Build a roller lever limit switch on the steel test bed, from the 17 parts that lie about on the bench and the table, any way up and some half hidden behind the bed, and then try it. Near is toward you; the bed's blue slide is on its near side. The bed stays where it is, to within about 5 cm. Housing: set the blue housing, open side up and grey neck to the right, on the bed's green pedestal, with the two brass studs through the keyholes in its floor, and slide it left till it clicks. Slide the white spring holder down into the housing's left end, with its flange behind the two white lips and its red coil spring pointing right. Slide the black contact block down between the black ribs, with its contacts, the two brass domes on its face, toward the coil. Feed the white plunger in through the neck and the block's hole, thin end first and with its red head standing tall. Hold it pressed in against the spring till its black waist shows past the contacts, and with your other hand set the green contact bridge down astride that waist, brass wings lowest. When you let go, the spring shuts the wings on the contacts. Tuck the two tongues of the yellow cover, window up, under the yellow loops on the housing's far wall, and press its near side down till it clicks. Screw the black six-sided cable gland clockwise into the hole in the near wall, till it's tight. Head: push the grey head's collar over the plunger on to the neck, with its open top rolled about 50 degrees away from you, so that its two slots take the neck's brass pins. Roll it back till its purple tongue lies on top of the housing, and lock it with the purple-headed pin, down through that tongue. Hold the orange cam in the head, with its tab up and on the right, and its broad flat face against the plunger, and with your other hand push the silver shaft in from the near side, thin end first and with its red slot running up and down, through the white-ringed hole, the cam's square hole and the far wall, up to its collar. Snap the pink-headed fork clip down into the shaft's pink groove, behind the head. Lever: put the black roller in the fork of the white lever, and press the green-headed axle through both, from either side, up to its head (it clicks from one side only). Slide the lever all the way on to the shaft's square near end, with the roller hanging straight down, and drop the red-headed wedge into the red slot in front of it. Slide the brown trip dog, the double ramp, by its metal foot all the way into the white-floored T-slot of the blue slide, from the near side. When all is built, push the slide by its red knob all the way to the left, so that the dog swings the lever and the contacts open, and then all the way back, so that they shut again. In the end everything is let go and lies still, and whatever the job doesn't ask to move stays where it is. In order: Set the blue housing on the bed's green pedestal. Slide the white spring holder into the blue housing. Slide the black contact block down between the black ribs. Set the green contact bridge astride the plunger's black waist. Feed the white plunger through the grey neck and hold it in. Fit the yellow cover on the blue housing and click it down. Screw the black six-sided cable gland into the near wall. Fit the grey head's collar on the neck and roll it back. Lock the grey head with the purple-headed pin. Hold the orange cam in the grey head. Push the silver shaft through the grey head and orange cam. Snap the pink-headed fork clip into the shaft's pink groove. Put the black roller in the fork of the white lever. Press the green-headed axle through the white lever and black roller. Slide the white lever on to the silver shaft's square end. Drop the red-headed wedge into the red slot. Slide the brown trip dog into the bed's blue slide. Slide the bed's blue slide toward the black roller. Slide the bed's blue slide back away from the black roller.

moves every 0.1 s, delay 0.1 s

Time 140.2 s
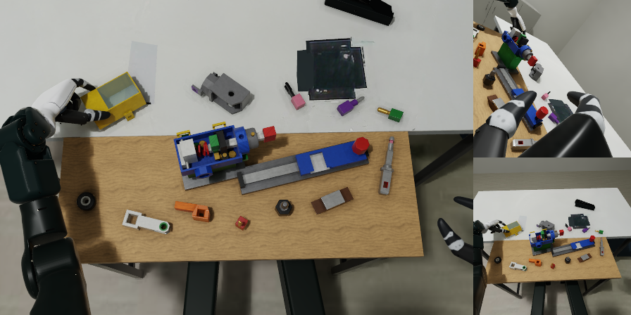C573 R588697285419506558543440567035e609733189 L430744352568569523451519585066e427714264

hold
hold
hold
hold
hold
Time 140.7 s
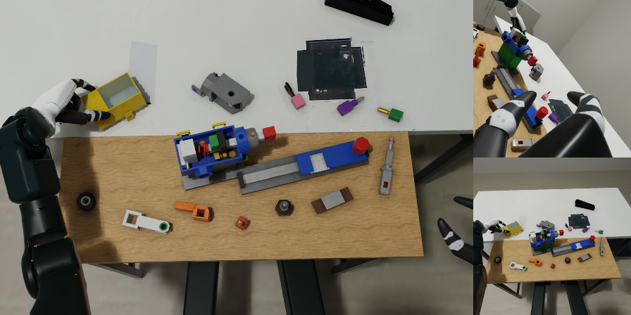C573 R588697285419506558543440567035e609733189 L431744352569569523451520585066e427713264

L501488500
L501475500
L500456501504500502490
L500440503509501503490
L503433500514502505490
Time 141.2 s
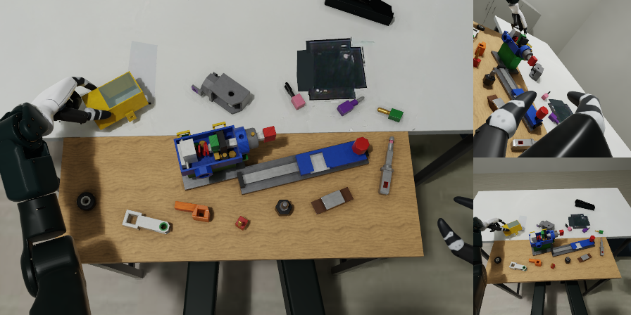C573 R588697285419506558543440567035e609733189 L433736350569569521453521586066e426713265

L507434496515503506490
L514439490518504507490
L518444486519505508490
L524452482520505508490
L527460480519505508490
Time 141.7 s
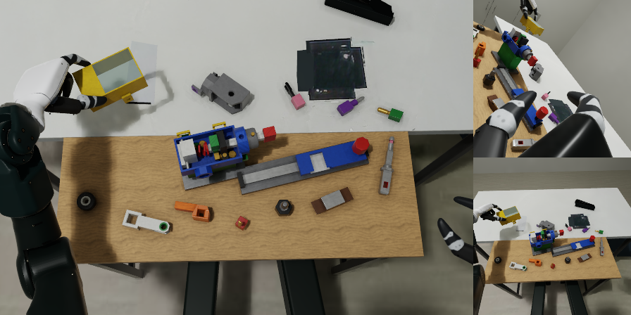C573 R588697285419506558543440567035e609733189 L438709347565568533458496591066e425713264

L531469478519506508490
L531473477519506507490
L531478477519505507490
L530482478518505507490e519520489
L522488484513504505490e517515492
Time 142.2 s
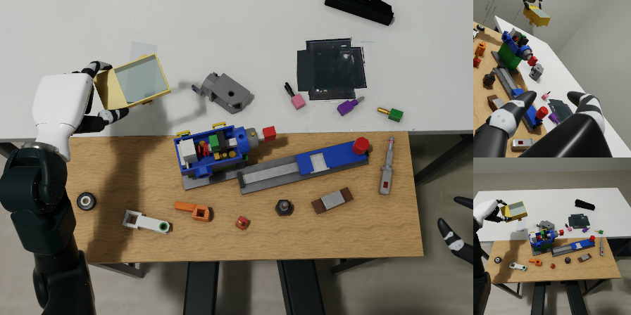C573 R588697285419506558543440567035e609733189 L452694336561564548469464588066e429720260

L523489484513504504490
L524487482516504505490
L521490484513503504490
L523494483512504504490
L526492480515504505490
